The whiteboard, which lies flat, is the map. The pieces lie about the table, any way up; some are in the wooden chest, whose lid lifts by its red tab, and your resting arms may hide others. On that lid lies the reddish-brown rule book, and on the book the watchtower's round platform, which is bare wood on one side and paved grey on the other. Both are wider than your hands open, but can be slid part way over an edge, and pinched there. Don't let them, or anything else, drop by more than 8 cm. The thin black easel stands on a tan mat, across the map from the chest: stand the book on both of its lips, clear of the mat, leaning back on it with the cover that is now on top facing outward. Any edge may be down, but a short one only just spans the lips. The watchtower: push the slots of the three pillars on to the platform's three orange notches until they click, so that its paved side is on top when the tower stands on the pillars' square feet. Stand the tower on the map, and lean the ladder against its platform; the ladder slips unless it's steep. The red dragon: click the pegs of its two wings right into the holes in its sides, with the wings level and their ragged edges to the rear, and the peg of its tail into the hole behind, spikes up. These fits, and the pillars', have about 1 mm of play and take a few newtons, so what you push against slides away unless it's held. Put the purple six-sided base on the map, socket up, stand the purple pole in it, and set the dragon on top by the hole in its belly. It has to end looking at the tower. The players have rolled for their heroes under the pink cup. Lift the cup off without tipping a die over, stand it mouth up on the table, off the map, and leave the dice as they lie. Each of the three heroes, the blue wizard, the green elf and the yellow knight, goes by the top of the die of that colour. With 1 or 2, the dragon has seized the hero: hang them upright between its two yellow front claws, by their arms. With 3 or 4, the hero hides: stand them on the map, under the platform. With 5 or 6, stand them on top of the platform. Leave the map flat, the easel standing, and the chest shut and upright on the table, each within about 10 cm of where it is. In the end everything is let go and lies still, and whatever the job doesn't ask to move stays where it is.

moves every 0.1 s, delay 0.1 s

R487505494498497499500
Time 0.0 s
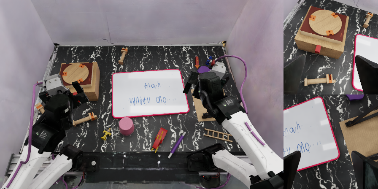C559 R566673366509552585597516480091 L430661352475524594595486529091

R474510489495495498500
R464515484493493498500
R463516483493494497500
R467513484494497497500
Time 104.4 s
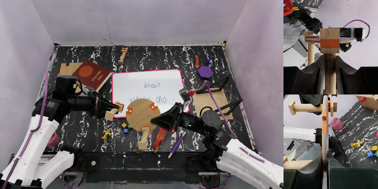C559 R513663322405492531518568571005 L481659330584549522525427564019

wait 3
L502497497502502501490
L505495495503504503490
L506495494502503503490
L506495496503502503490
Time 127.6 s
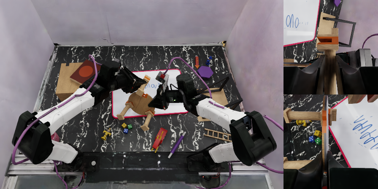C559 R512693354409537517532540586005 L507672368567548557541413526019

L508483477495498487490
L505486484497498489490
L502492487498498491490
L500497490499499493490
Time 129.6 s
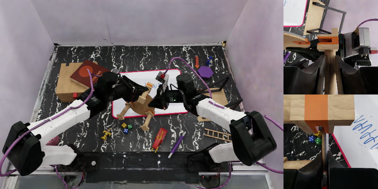C559 R512693354409537517532540586005 L509670359572541556528409531019

L500502500
L497504500499499499490
L495506501499498497490
L494507501499497496490
L495503501499498496490
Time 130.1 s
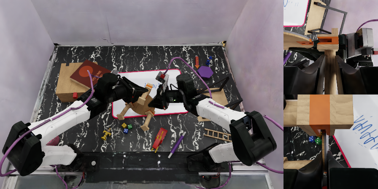C559 R512693354409537517532540586005 L508673359572542556528410532019

L497498501501499497490
L497496502502499497490
L497498501
L497499501
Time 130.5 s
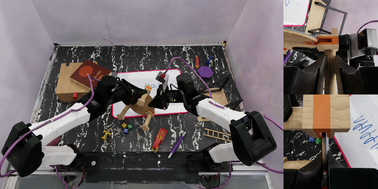C559 R512693354409537517532540586005 L508674358572541556526409533019

L497497502
L498496503
L498496503
L498497502
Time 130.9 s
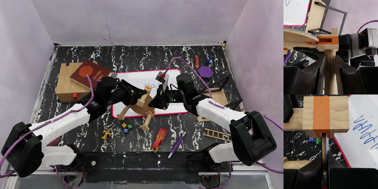C559 R512693354409537517532540586005 L508675358572540556525409533019

L498497502
L498498502
L499499501
hold
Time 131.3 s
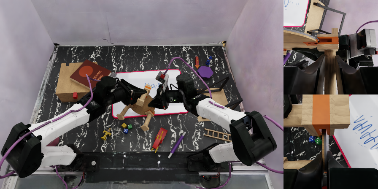C559 R512693354409537517532540586005 L507674359572539557524409532019

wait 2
L500500499500501500490
L501500498500502501490
L501501497
L500503497
L499504497
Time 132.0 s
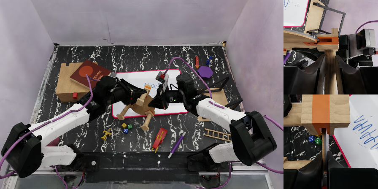C559 R512693354409537517532540586005 L507674359572539557524408532019

L499506497
L499506497
L499504498
hold
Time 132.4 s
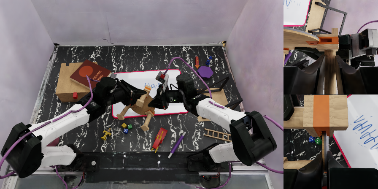C559 R512693354409537517532540586005 L507675358573540556525409533019

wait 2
L499504498
L498508497
L497511496
L497514495
